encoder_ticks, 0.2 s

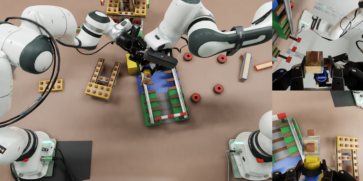R joints -28 65 95 -119 -49 117 -85, 296 -23 245, -27 33 -90, 20 94 28, 45. L joints -30 46 -2 -91 -79 85 23, 380 -27 204, -67 -75 -2, 29 -29 91, 43. Camera -93 19 1035, 35 1 -94, 0 -100 -1
1732,2784,3134,698,1494,3383,1081,45,1707,2575,2027,1007,1144,3013,2313,43

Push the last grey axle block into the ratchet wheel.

1759,2771,3123,729,1519,3378,1125,5,1714,2601,2025,1061,1160,2976,2284,3
